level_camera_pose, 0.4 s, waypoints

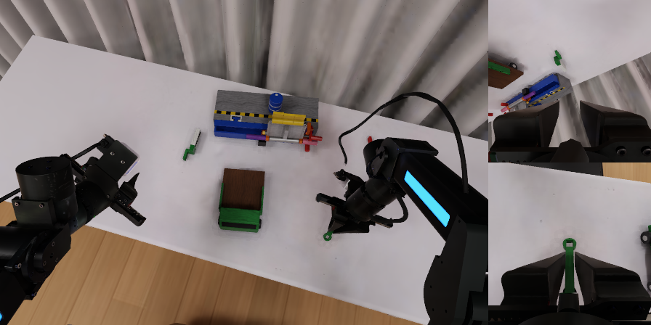R 198 706 140, -35 89 -29, -92 -28 27, 9. L -213 563 218, 27 68 68, -77 -28 58, 24. Camera 763, 0 92 39, 100 0 0
R550677285465589471408472527009 L447641304527568568423472558024

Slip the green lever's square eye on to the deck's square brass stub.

R537672295444582491421444476000 L462641307547563561472445578023
